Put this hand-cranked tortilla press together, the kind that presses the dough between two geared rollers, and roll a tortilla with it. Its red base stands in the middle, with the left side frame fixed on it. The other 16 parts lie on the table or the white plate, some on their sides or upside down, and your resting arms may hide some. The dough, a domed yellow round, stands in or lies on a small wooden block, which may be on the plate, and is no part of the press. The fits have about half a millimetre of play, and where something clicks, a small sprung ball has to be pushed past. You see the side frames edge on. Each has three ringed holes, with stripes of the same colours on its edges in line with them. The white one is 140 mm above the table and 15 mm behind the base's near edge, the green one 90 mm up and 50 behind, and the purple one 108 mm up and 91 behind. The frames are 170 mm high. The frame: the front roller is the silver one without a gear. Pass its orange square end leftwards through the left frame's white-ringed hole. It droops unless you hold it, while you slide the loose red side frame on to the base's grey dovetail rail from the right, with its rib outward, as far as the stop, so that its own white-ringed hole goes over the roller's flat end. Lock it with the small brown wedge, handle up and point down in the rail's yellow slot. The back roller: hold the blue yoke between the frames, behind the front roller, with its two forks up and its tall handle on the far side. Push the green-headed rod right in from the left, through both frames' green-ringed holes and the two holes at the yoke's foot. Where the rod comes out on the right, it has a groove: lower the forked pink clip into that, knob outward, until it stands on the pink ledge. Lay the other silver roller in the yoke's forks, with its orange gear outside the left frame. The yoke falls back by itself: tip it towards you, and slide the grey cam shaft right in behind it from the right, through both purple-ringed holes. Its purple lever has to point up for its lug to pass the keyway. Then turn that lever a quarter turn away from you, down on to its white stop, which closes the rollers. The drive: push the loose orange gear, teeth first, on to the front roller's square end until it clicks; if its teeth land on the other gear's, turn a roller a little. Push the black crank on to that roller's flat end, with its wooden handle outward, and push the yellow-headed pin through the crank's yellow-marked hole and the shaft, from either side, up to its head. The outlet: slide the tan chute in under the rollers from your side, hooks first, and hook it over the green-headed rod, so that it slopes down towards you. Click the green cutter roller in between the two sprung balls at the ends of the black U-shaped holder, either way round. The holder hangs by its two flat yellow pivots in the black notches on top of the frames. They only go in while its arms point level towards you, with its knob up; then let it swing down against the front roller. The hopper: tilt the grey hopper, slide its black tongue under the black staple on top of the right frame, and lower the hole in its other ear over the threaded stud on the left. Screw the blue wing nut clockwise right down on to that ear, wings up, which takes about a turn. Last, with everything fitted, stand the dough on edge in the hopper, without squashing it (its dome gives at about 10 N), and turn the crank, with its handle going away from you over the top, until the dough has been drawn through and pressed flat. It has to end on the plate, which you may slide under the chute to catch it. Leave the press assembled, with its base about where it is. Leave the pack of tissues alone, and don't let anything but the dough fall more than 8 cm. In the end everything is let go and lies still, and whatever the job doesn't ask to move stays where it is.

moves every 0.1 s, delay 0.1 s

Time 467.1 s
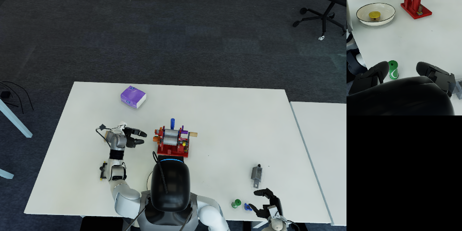C556 R590734301431550551559499581046e556714249 L467728373598513482506564577072e442718325

R505510487500515502500 L482504507510507520515
R502505492499507501500 L481505508510507521510
R501501495 L482506509510507521508
R501501494 L482507510510507522506
R501500494 L482507510510507522505
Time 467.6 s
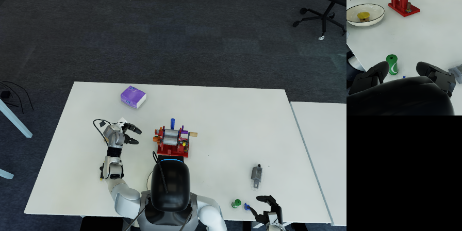C556 R591737299436548560568499573046e553716248 L460730376587543475499552585083e439715326

R501500494 L481507510510507522505
R501500494 L481506511511507522505
R501500494 L481506511511506522500
R501500494 L481506510510506522500
R502500494 L481505510510506522500
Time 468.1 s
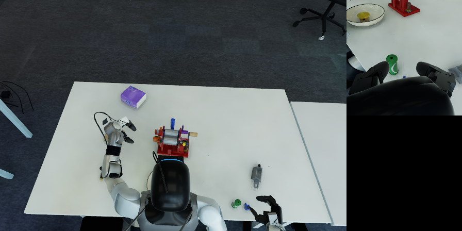C556 R591737298436549560568499573046e553716248 L454733380567570475495537593084e438713326

R501500496 L480504510510506522500
R501500497 L480504510510506522500
R501500497 L480504510510506522500
R501500497 L481504510510506522500
R501500497 L481504509509506523500
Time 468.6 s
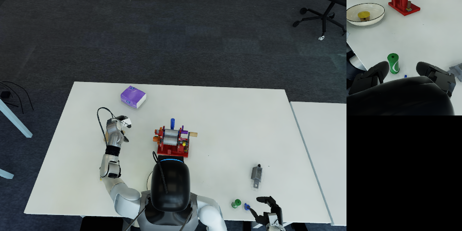C556 R591737298437549560569500573046e553715247 L447736384539590482496522598084e437712326

R501500498 L481504508509506523500
R501500498 L481505507509506523500
R501500498 L483504506509506522500
R501500498 L487502505506504515500
L489501504506503514500
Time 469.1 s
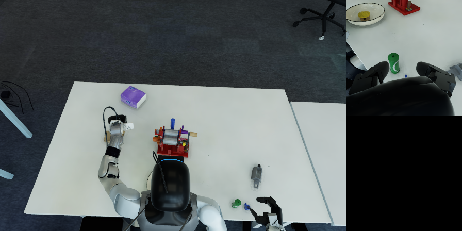C556 R591737298437549560569500573046e552715247 L441738387510599490502509600084e436712324

R501500498 L489503503506503514500
L489503503506503514500
L491503503506503514500
L492504503506503514500
L492505502506503515500
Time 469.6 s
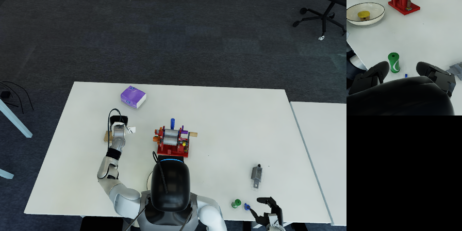C556 R591737297437550560569500572046e552715247 L439741388491600498508503600084e435714323

L493502502505502511500
L495499501504501506500
L496498501502500502500
L495497501
L494497501
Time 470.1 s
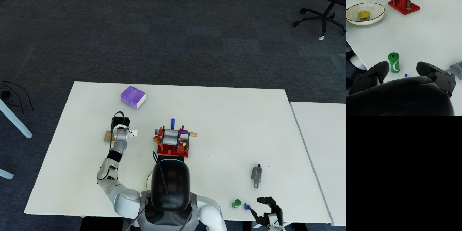C556 R591737297437550560569500572046e552715247 L439743388482598502511500599084e435715322

L495497501
L495497501
L495497501
L495497501
L495497501
L495497501
L495497501
L496497501
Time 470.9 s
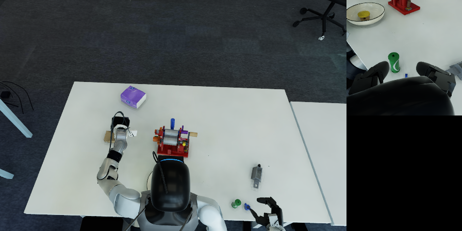C556 R591737297437550560569500572046e552715247 L438742388482598502511500599084e435715322

L497498501
L498498500
L498498500
L499498501
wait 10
R491507501
R482514501
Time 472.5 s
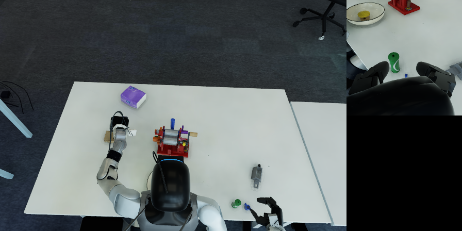C556 R591737297437549561570500572046e551716247 L437742388482598502510500599085e435714322

R474520503
R474521506
R481514506
R485512508
R486512508
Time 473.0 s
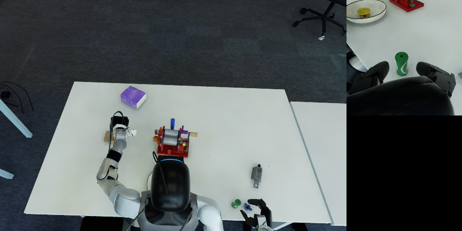C556 R583744298438549561570501571046e544719246 L437742388482598502510500599085e435714322

R486513508
R488511507
R490509508
R492507507
R492506507
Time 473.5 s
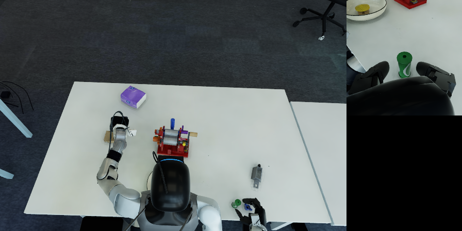C556 R579749300438550560570501571046e542720247 L437742388482598502510500599085e435714322

R493506507
R493506507
R493506508
R494504506
R495502505
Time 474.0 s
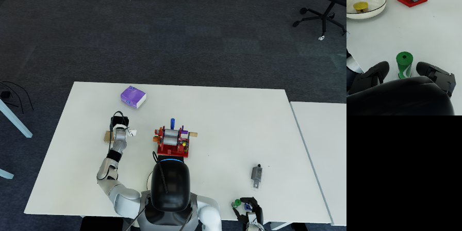C556 R578752301438550560570501571046e541722247 L437742388482598502510500599085e435714322

R496501504
R496500504
R496500504
R497500504
R497500504
R497500504
R497500504
R497500504
R497500503
R498499502
hold
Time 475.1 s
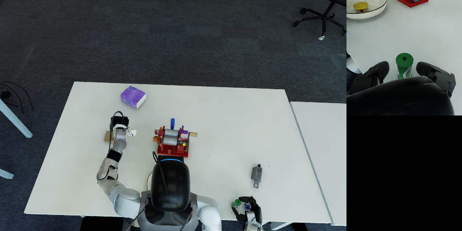C556 R577752302437549560569501572046e541722247 L437742388482598502510500599085e435714322

hold
hold
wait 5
R500500500500500500460
R500500500500500500460
R500500500500500500464
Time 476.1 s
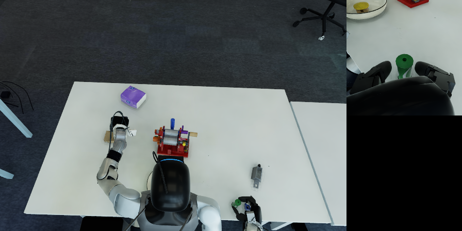C556 R577752302437549560569500572024e541722247 L437742388482598502510500599085e435714322

R500500500500500500481
R500500500500500500481
R500500500500500500481
R500495500
R500490500
R500481499
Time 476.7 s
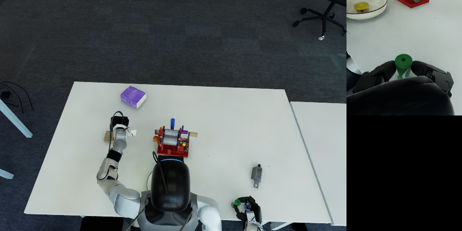C556 R576751302437550559569501572024e541721247 L437742388482598502510500599085e435714322

R501473500
R501467501
R500465502
R500476501
R501487501
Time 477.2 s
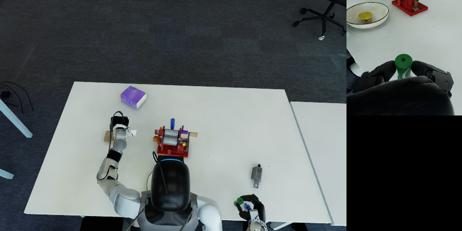C556 R576739302437550559569500573024e542716244 L437742388482598502510500599085e435714322

R501496500
R501498500
hold
R501498500
R501498500
R501499499
R502499499
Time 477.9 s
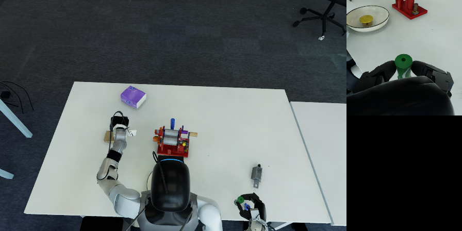C556 R576738302437550560569500572024e542716244 L437742388482598502510500599085e435714322

R502499499
R502499499
R502499499
R502499499
R502499499
R502499499
R502499499
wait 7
R487501508501495498490
R474502516503490495490
R467504520504488493490
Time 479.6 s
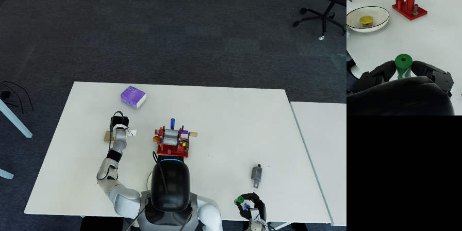C556 R573738304435549558566498575024e542716244 L437742388482598502510500599085e435714322

R466504523505486493490
R465503526505483493490
R471502523504485494490
R470502523504484493490
R467501524505483493490
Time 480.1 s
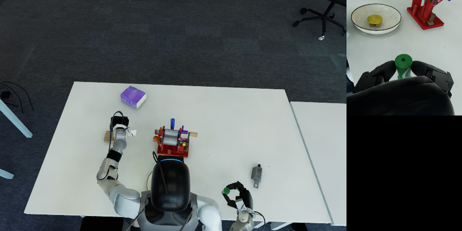C556 R560739315429553546546487588024e542720246 L437742388482598502510500599085e435714322

R473500520504485494490
R471500519505484494490
R468500520506482494490
R461499522507479493490
R460498521507478492490
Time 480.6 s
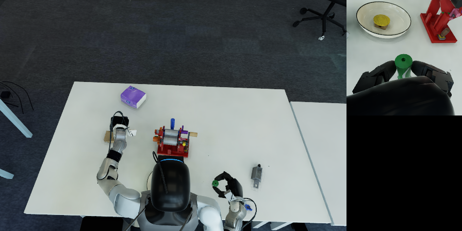C556 R548739324424558530520477595024e547724251 L437742388482598502510500599085e435714322

R460498518508478493490
R460498516509478493490
R459497514510478493490
R458497513510478493490
R458496511510477494490
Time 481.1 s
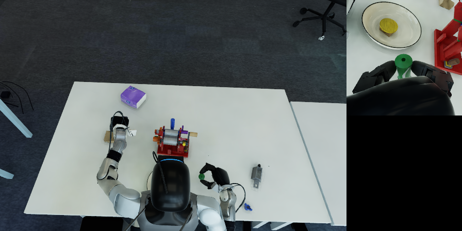C556 R534739330424563515491466594023e552729259 L437742388482598502510500599085e435714322

R458496509511477494490
R459497507511478494490
R459499505511479494490
R459499504511479495490
R459499503512478495490
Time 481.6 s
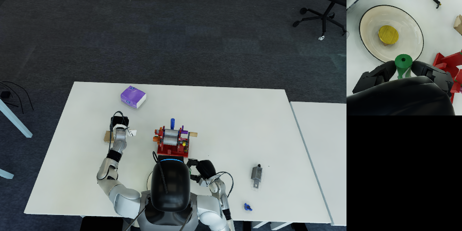C556 R519738335428569502460455580023e555734270 L437742388482598502510500599085e435714322

R460500502513478495490
R460500502513478495490e492512531
R460500502513479495490e490511531
R460500501514479495490
R461501500514479495490
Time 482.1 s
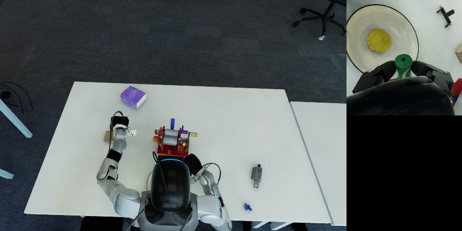C556 R503738337435576495434447553023e554738285 L437742388482598502510500599085e435714322

R460500500515479496490
R461500500515479497490
R462501500515479496490
R463501500516479496490
R463501500517479496490
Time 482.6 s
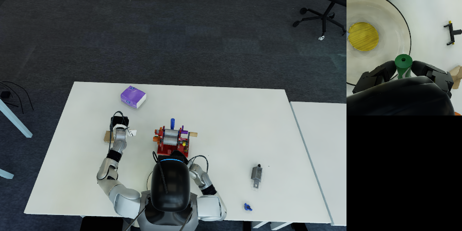C556 R489739340443582494419445521023e550738299 L437742388482598502510500599085e435714322

R465502501517480496490
R466504501517480496490
R468504501517481495490
R469505501518481495490
R471504503519481495490
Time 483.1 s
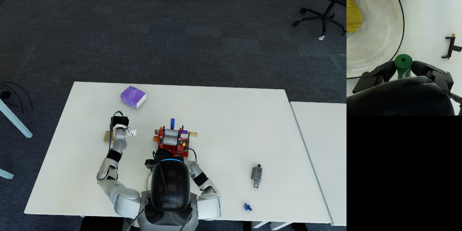C556 R478742342449586499414449491023e544735311 L437742388482598502510500599085e435714322

R473505504519481495490
R475506504519482494490
R477507504520483494490
R479507504521484494490
R481505505520485494490
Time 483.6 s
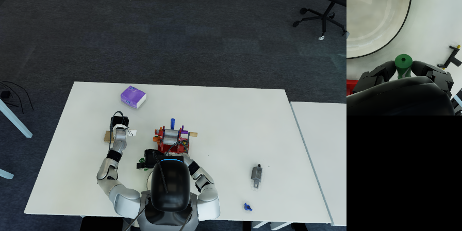C556 R469746345456589510416463460023e538729321 L437742388482598502510500599085e435714322

R486503503515489496490
R489502502514490496490
R490501502514491497490
R488500502515490496490
R490498502512492497490
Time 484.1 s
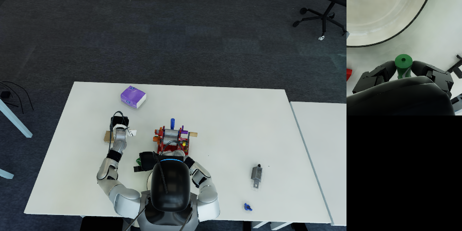C556 R466750346461590521420478444023e534725325 L437742388482598502510500599085e435714322

R491498502513493497490
R492499502515492496490
R491499502517491496490
R491496501512493498490
R492494500508496500490
